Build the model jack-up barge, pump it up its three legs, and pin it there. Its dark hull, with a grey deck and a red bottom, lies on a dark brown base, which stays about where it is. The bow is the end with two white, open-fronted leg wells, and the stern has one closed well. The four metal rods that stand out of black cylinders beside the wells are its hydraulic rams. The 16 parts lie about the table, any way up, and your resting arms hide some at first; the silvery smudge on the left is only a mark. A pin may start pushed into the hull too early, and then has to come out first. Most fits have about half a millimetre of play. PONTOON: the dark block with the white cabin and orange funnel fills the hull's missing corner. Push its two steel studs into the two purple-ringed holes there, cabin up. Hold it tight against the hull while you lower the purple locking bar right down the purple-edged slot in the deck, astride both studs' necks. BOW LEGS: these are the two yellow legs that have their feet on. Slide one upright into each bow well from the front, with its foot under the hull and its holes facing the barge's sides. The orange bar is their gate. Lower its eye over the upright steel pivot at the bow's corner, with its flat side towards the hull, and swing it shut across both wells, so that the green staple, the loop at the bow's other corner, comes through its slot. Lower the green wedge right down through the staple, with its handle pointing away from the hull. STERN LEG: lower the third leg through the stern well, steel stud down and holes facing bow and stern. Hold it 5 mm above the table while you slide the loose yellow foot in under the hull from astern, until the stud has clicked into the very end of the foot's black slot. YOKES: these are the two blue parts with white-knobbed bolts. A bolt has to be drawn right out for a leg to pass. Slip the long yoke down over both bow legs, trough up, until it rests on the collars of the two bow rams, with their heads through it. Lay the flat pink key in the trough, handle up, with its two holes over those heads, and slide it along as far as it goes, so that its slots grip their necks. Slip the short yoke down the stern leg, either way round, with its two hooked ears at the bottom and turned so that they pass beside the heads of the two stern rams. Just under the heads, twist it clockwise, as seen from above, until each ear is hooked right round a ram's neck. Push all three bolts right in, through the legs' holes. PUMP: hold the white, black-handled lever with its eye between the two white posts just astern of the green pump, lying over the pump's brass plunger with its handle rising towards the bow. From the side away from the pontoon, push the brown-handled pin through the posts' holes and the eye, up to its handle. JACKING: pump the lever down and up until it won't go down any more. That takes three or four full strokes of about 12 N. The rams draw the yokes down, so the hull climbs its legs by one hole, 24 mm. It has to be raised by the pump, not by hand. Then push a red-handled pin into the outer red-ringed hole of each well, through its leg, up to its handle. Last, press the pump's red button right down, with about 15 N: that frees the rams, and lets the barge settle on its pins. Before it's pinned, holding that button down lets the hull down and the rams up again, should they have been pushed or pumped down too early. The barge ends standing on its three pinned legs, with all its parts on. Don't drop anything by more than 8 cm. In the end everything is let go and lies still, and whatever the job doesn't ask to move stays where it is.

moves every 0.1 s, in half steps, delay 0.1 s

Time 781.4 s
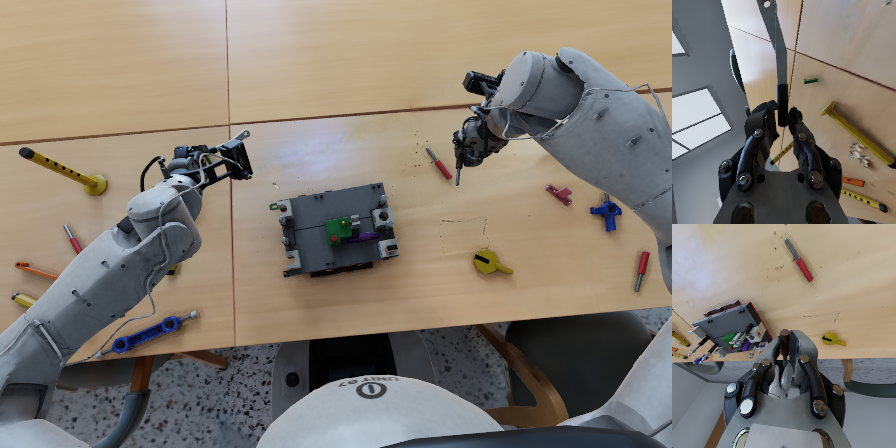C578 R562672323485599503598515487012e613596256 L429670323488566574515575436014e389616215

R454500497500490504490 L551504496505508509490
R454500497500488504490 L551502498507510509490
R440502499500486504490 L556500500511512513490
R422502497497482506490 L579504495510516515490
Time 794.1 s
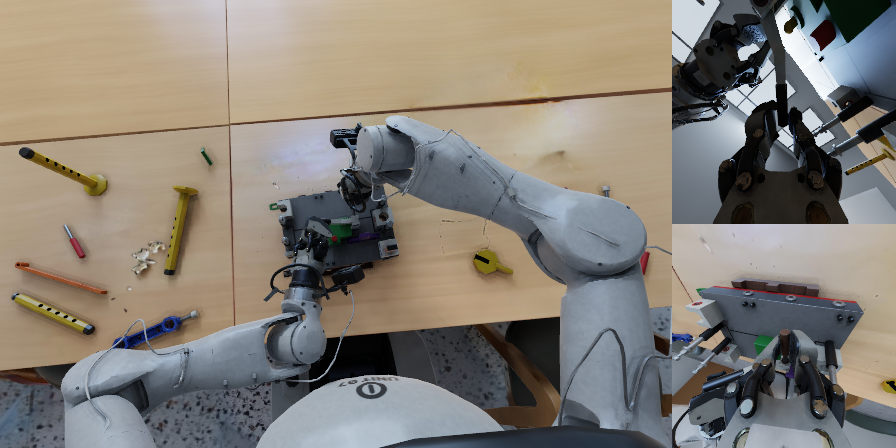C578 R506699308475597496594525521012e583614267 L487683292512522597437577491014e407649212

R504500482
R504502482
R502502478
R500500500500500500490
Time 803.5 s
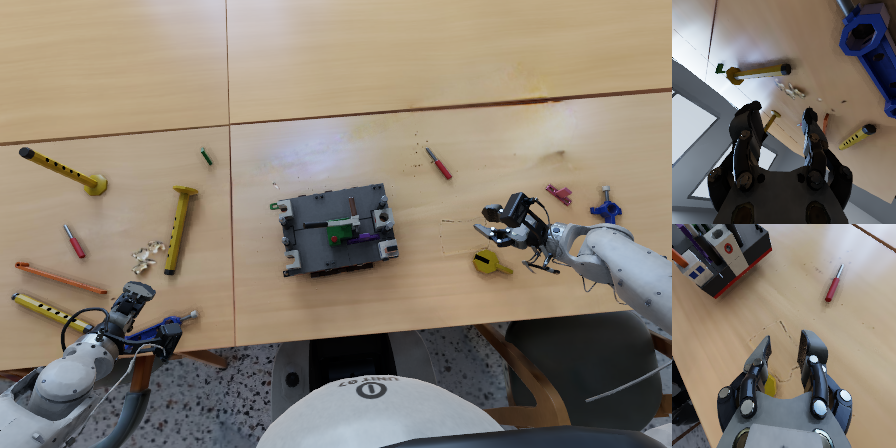C578 R585704294428557540553508584038e642612214 L387698251498581558453551428052e384578173

R536510462502498500500 L457506489489496505500
R540506450506494503500 L446510482483494504500
R550510435504494502500 L432512478479494506500
R535510458 L455506489487496505500
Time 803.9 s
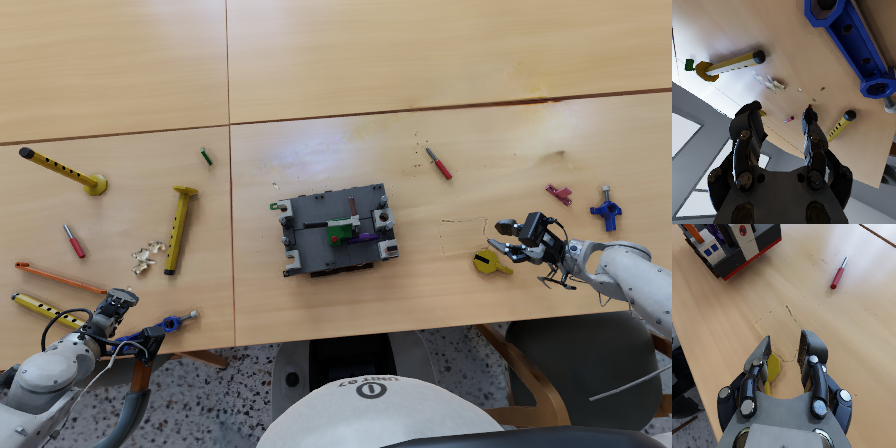C578 R593705286425554539549506587038e643611209 L377700246493587548454540421052e385577173

R535508460502496500500 L457506491488496503500
R540506450506492503500 L449514484484496502500
R553512438504494502500 L434514481481494506500e494506517
R535510456 L461508490488496503500e496504516
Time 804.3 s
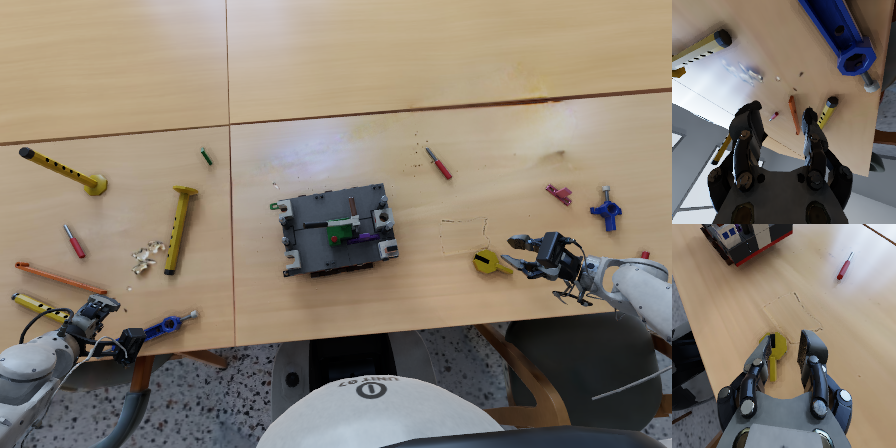C578 R600705277422550537545503589038e644610205 L365702242489592537456529415052e384578174

R535508458502496500500 L459510489488496503500
R540504448506492503500 L448514482481496504500
R551512441504494500500 L438514481481494506500
R535510458 L461508492490496503500
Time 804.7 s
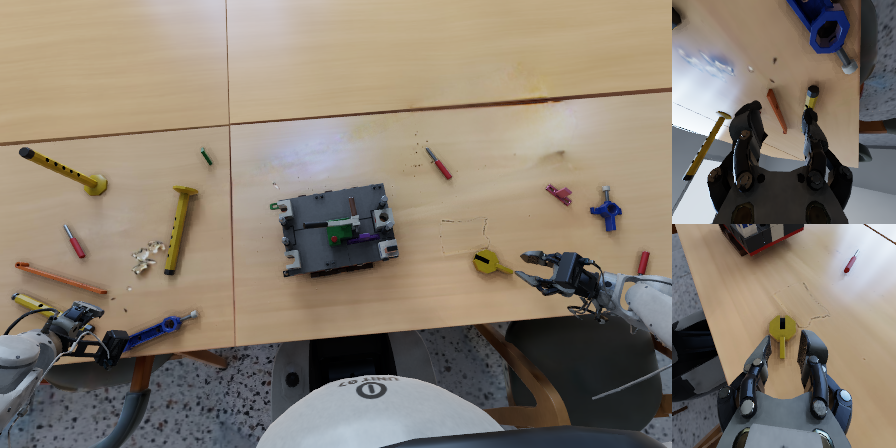C578 R607706267420548536541501591038e644609203 L354704238485596525459517411052e383580176

R516506480 L469508492490496501500
R505502492 L471508493490496501500
R502504496 L470508495492498503500
R502504496 L478506496492498501500
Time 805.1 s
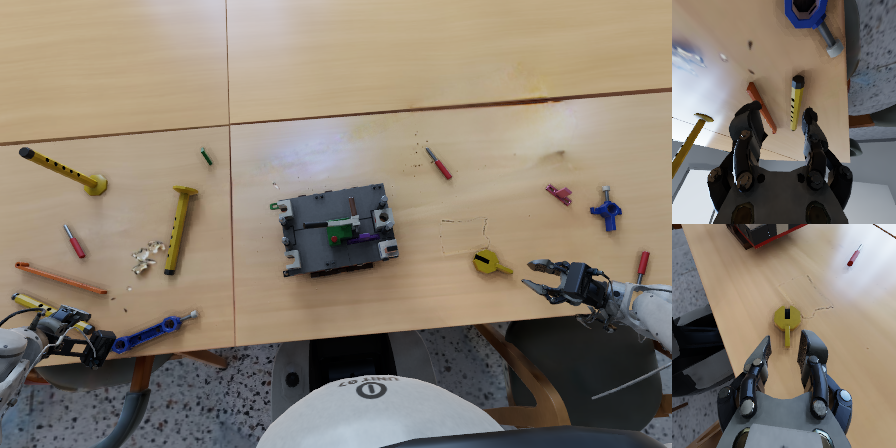C578 R610707264420548536541501591038e644609202 L347706235482597517461509408052e382584178

R502502496 L484506498494498499500
L486504500496500500500
L490504499
R502502496 L492504501498498500500
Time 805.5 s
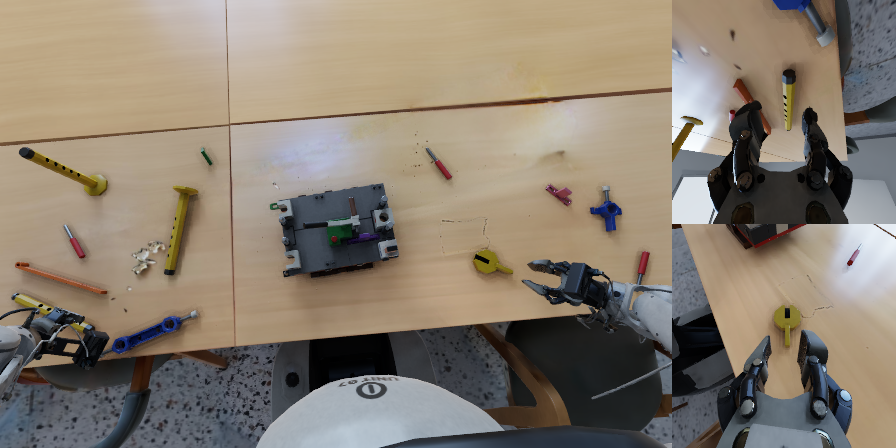C578 R610707264420548536541501591038e644609202 L343707233481597512462504408052e382586179

R502502496 L494504501498498502500
R500502498 L496504502496500500500
L494502501
L496502504
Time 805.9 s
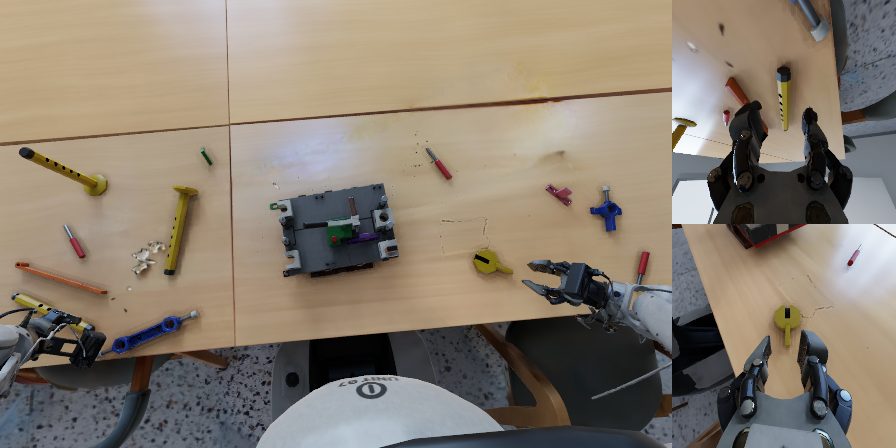C578 R610707264420548536541501591038e644609202 L340707232480598510463502407052e381587179

L502502504
L508502505
L508502505
L506500505
L505500507
L506500505
L506500505
L506500505
L506500505
L506500505
L504500504
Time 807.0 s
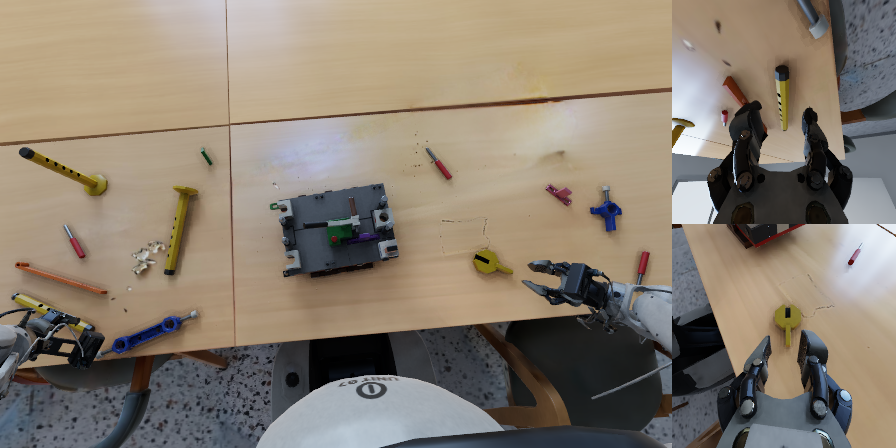C578 R610707264420548535541501591038e644609202 L340708232480598510463502407052e381588179

L502500504
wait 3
R493522507502498500500 L502528500498500500500
R485540512 L500548500
R483538508 L502546498
R487530505 L496536496
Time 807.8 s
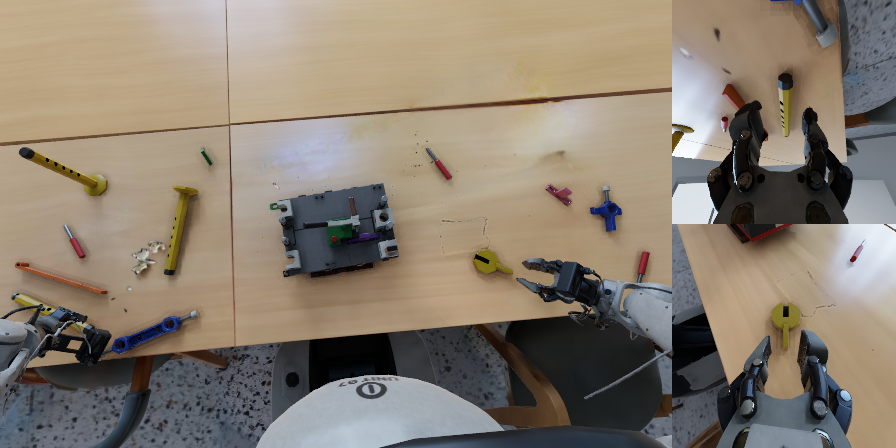C578 R609712265420548535540500592038e644612207 L341713233481598509463502407052e380592181

R489526505 L496534496498498502500
R487522505 L499532494
R489518505 L498526496
R494510503 L496514496
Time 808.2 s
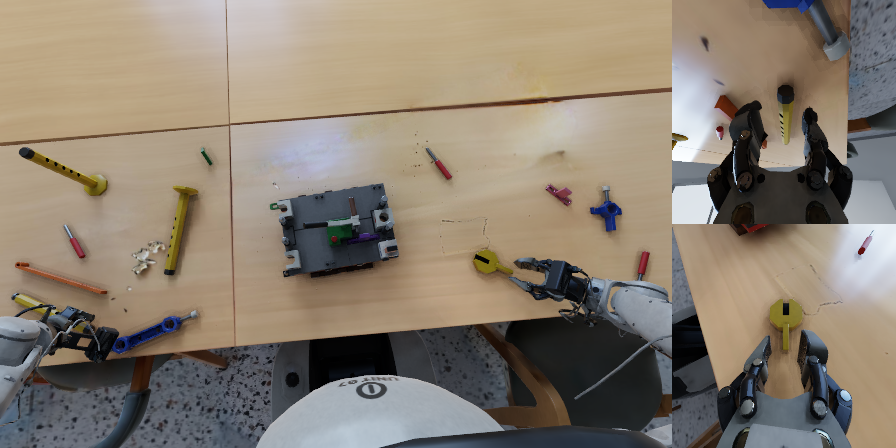C578 R607717266420548535540500592038e642615212 L341719233481598509463501407052e380598182

R496508502 L498512496
R496508502 L498512496
R494510503 L498516496
R494510503 L496514498
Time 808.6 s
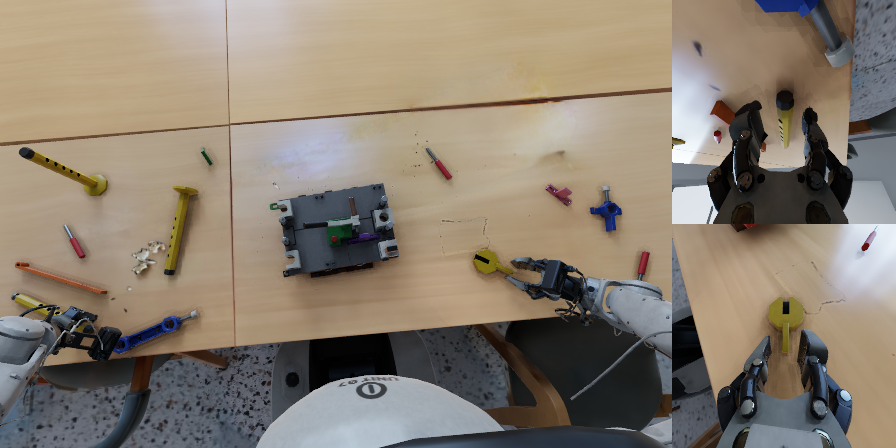C578 R606719267420548535540500592038e642616214 L340722233480598509463501407052e380600182

R494510503 L498514498
R494508501 L498514498
R496504502 L498510496
R496504500502500500461 L498504496498500500460
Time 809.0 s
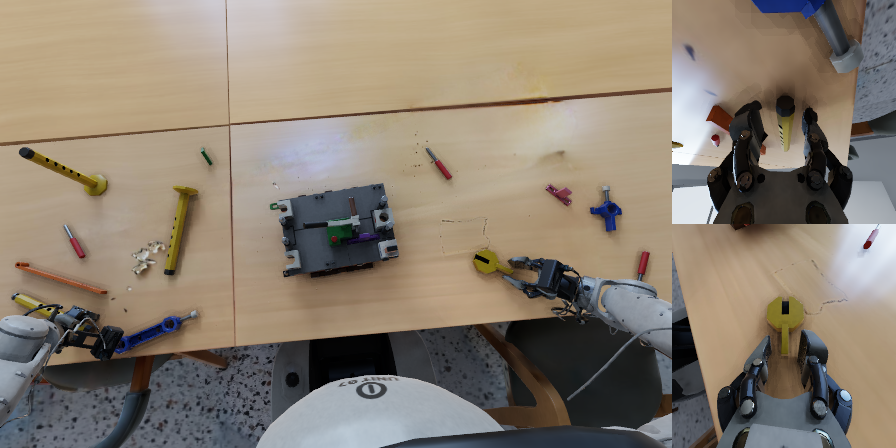C578 R605720267419547535540500592038e641618216 L340724233480598509463501407052e380602183

R498504500502500498461 L498502496498500500460
R496504496498498500474 L500500498498500500460
R496502496498498500490 L500500500500500500478
R498502496498498500490 L500500500500500500478
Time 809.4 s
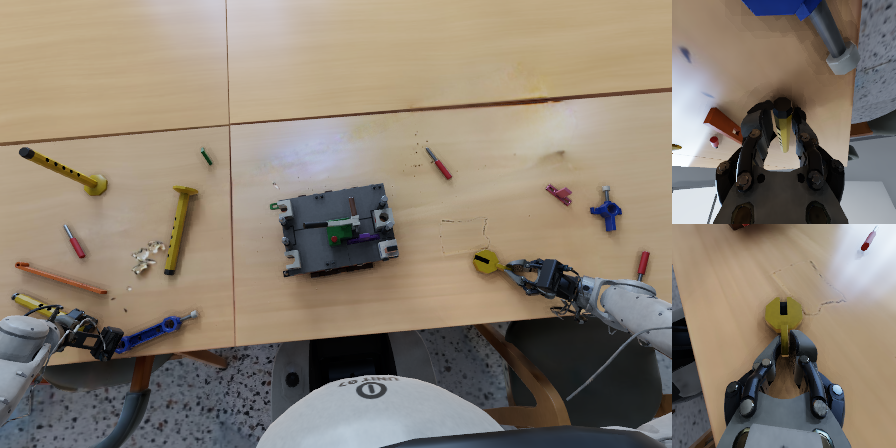C578 R605721268420547536541499591011e641618216 L340724233481598508463500407023e380602183

R498502496500500500490 L500500500500500500478
R498502496
R498502496
R498502496
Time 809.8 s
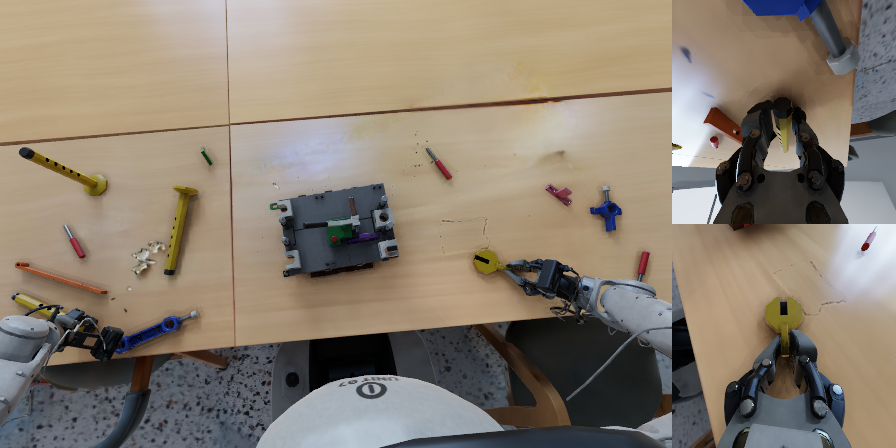C578 R605721268420547536541499591011e641617215 L340724233481598508463500407023e380601183

R498502498
R498502498
R498502496
R498502496
R498502496
R496460500 L502454502
R492418501 L504408504
R472426531504492502490 L516408520507500495490
R450462549506484503490 L537436532513500487490
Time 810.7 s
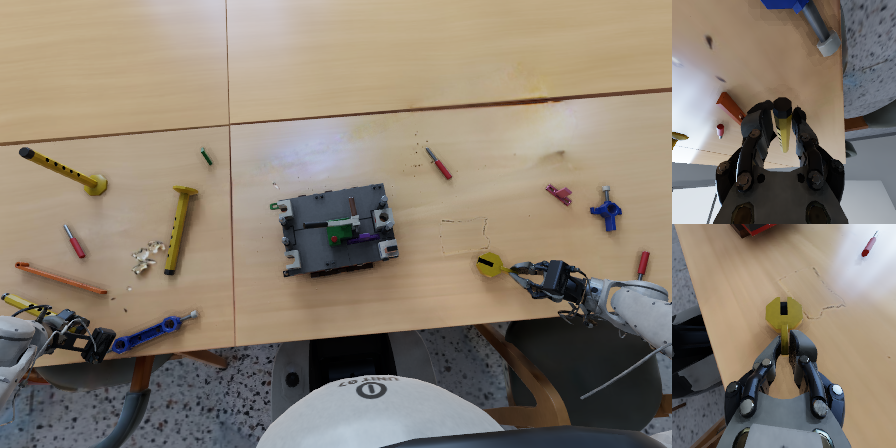C578 R604713266420549534539501592010e643613210 L341714233482598508464501407023e380594181

R440486550504480502490 L548450536514500481490
R462492530504486502490 L524466519509498489490
R464496532504486500490 L526468523509498491490
R454500537502484500490 L539462530511498487490
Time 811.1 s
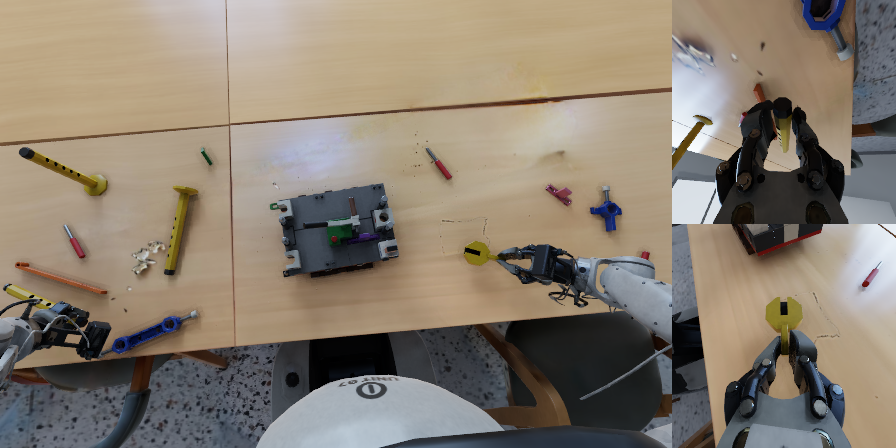C578 R595711273416548525529500596010e642614214 L349705239492598516465512407023e381587179

R436498549502480502490 L548454538514500483490
R458498536502486500490 L529466525509500489490
R460498534504486500490 L529468525509498489490
R453502539502482500490 L541460533514498485490
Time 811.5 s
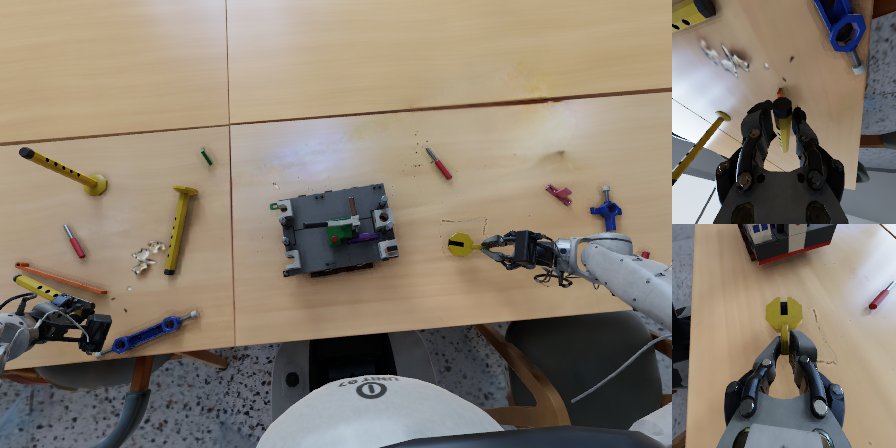C578 R586711280413548516518500598010e638617223 L357699244502597523468522408023e382583177

R436500547502478502490 L548452540516498484490
R458498536502486502490e476522536 L530468523509500491490
R458498534502486502490e474524533 L532468524509500491490
R452504537502484502490 L541460533512498485490
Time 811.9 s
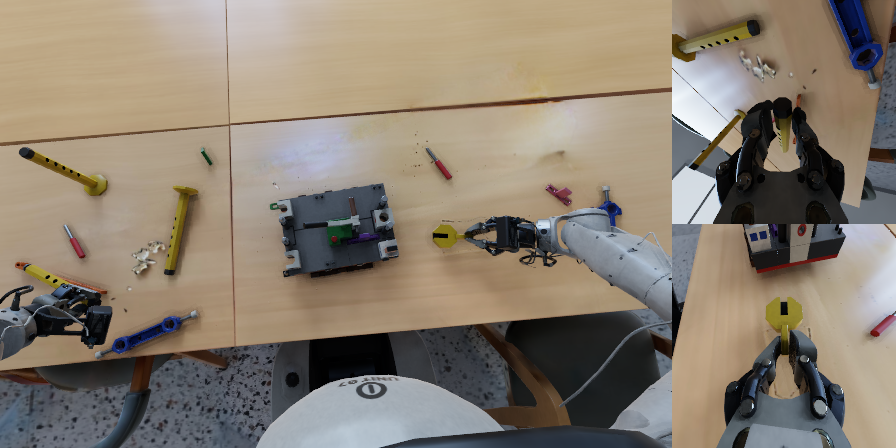C578 R577712287412547505506499600010e632621233 L365692250510595531472532410023e383580175

R437500545502480502490 L548452540514498483490e506478497
R458500532502486500490 L529466525511500489490e506482501
R458500532502486502490 L530470521509500489490
R451502539502482502490 L541464527512498485490
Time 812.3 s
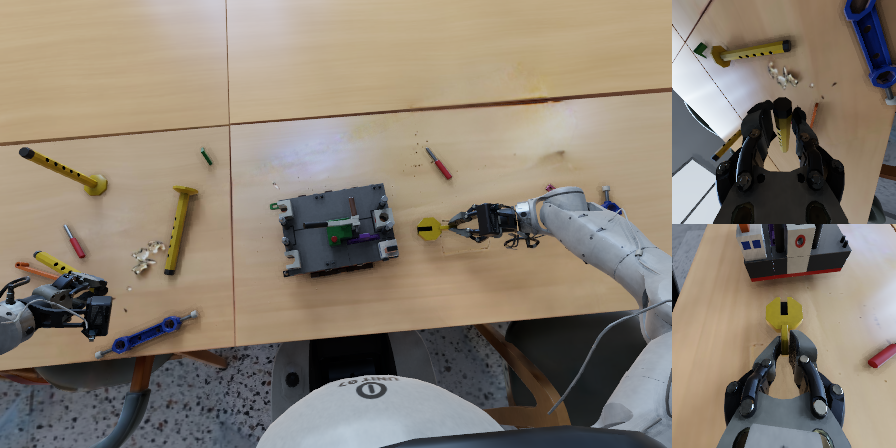C578 R568713293412547496494499600010e624626242 L373685257520590538477542412023e384577174

R437504543502480502490 L550454536514498483490
R461506528500488500490 L532468524509500489490
R461518510500494498490 L534470524509500489490
R452530501 L545464529514498485490
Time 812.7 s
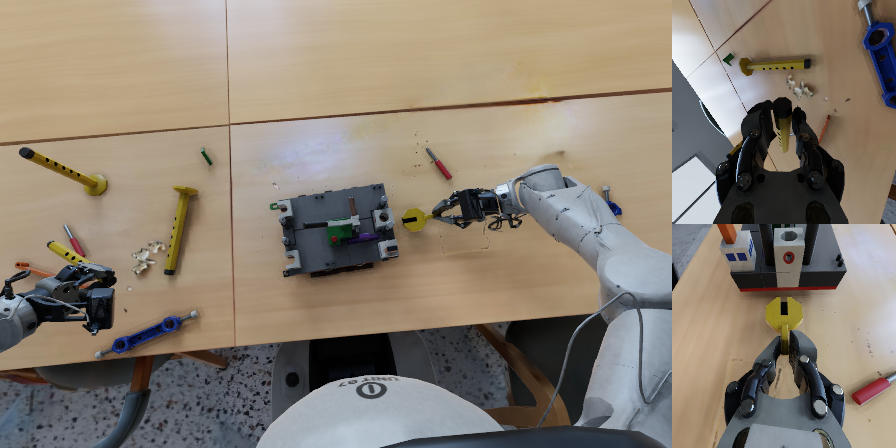C578 R559714300412546487484498599010e612631250 L382678262528585545483551416023e385576173

R434530497500496502490 L555458534516498484490
R458518499 L532474520509498491490
R482506500 L536478518503498488490
R498498504e491494509 L550472524502498482490
